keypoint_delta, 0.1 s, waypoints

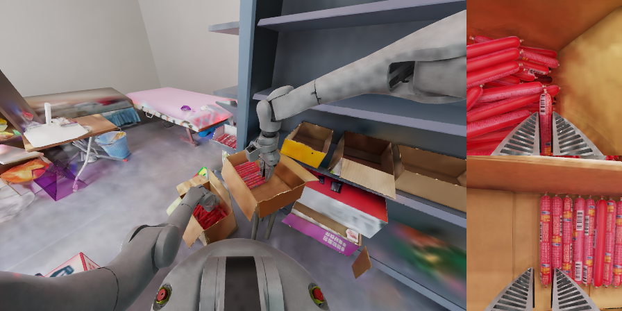R 156 484 501, 9 99 7, -41 -3 91, 25. L -117 833 587, 9 89 45, 68 -38 63, 15. Base. Camera 987, 0 58 81, 100 0 0

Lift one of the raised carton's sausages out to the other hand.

R498508497498499504501499496 L500500500496503495506497504 B500500500
